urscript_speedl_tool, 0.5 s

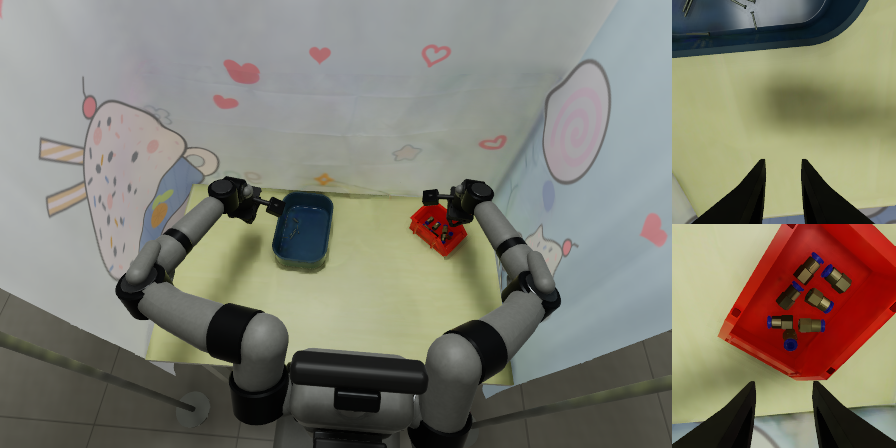R 369 1051 615, 0 100 0, 18 0 98, 36. L -226 1029 599, 0 100 1, -21 1 -98, 22. Camera 1182, 2 87 49, 100 -2 0

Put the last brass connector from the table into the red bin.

halt
